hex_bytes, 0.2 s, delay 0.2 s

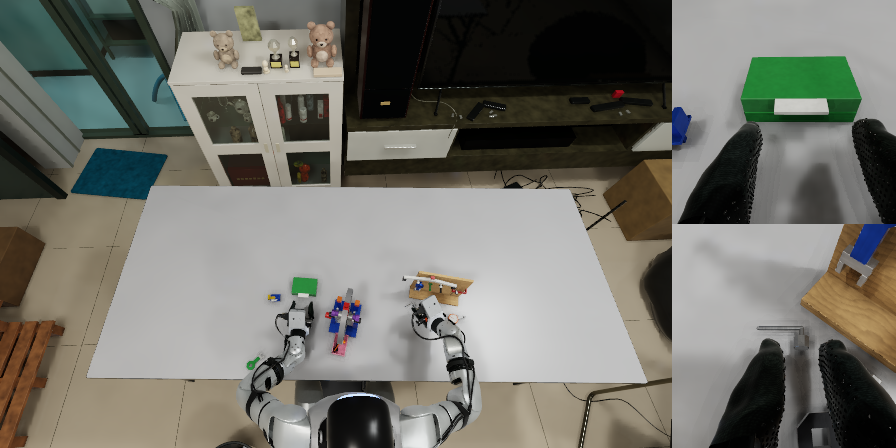R 281 1140 319, -38 63 68, 88 0 48, 19. L -111 1134 332, 6 26 96, 100 0 -6, 47. Camera 1169, 0 87 49, 100 0 0

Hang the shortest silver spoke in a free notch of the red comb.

7F77FE84D7EF80781DBC8800800800800800800620
